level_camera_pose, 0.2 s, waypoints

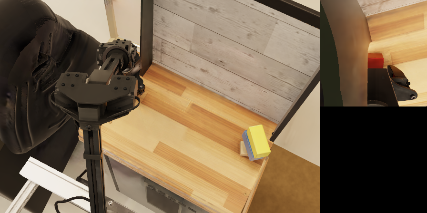R -74 847 429, 1 100 1, 73 0 -69, 51. Camera 880, 0 91 41, 100 0 0
R482712357501600501573500431051

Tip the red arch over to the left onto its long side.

R482712356501600501574500433051
